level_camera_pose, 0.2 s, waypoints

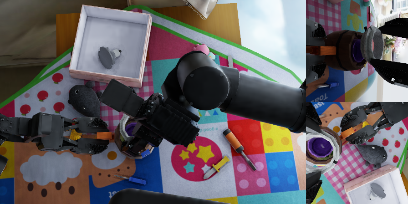R -39 971 175, -30 94 15, 48 1 88, 72. L -124 1049 159, 88 47 0, 1 -1 -100, 16. Camera 1115, 0 97 23, 100 0 0
R490743294470594515548501588072 L469762290588547500501499400016

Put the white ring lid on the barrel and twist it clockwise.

R490743293471594516548500588030 L469762290588547500501499400000
